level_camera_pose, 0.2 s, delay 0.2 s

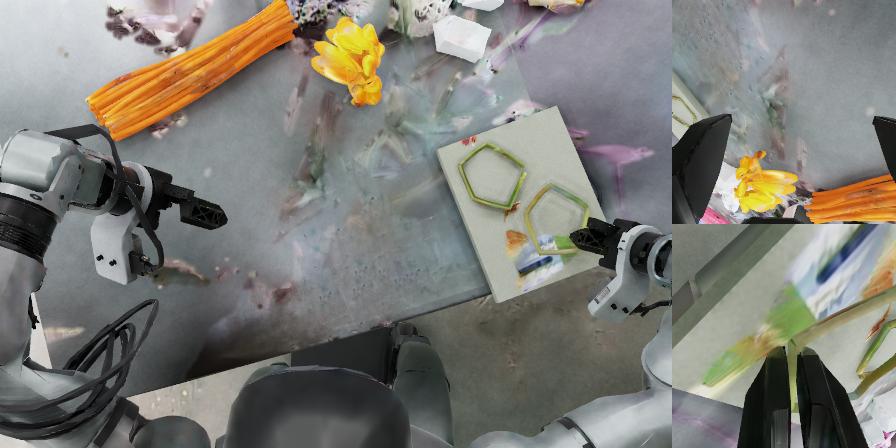R 315 838 95, -38 88 28, -86 -45 25, 3. L -171 727 113, 44 90 -5, -85 44 29, 81. Camera 871, -1 99 13, 100 1 0
R579709274462588528414455525003 L457682278544590495415544529081

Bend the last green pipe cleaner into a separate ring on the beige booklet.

R580711272464590526414458527000 L457682278544590495415543529082
